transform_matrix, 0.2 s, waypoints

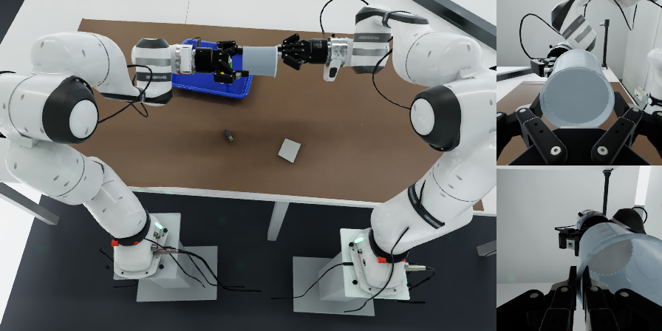R 485 -9 311, -7 100 0, -100 -7 0, 8. L 437 60 305, 3 -100 -1, -100 -3 0, 88. Camera -293 27 1073, 44 2 -90, 6 -100 1
right matrix: 0.003 -0.998 -0.065 0.485 0.004 -0.065 0.998 -0.009 -1.000 -0.004 0.004 0.311; gripper: 0.008
left matrix: 0.004 -1.000 0.028 0.437 -0.013 -0.028 -1.000 0.060 1.000 0.003 -0.013 0.305; gripper: 0.088

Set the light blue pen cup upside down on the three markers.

right matrix: 0.001 -0.998 -0.066 0.486 0.004 -0.066 0.998 -0.009 -1.000 -0.001 0.004 0.309; gripper: 0.000
left matrix: 0.001 -1.000 0.030 0.438 -0.012 -0.030 -0.999 0.062 1.000 0.001 -0.012 0.308; gripper: 0.087
